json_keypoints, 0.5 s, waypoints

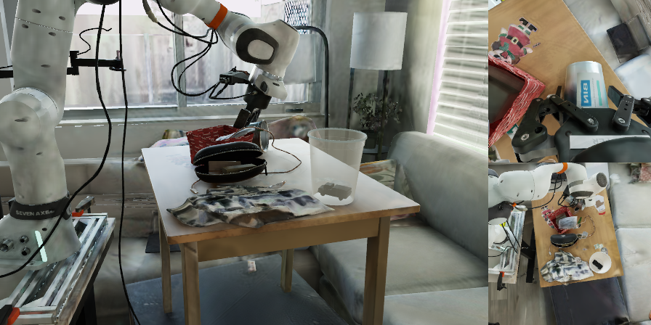R 474 256 32, -38 15 -91, 39 92 0, 88. Camera 389 -972 327, 8 95 -29, 100 -8 0
{"arm": {"points": [518.9, 237.8, 141.5, 453.0, 206.5, 32.1, 494.5, 306.0, 31.7]}}

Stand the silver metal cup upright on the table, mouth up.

{"arm": {"points": [513.5, 237.7, 142.3, 448.1, 206.4, 32.5, 489.5, 305.9, 32.4]}}
